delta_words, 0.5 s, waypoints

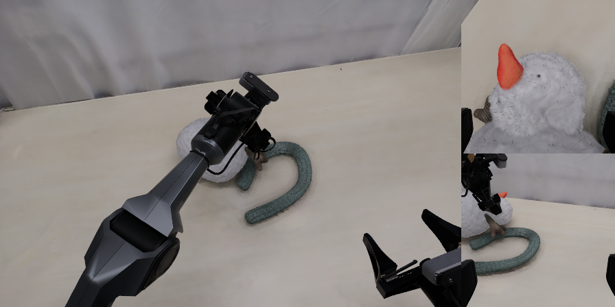R 270 540 200, -31 26 92, 94 -9 34, 100. L 17 644 498, 2 84 55, 74 36 -57, 100. Camera 746, 0 84 54, 100 0 0

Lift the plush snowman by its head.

L left 14 down 47 away 12 tipnear 3 close 3
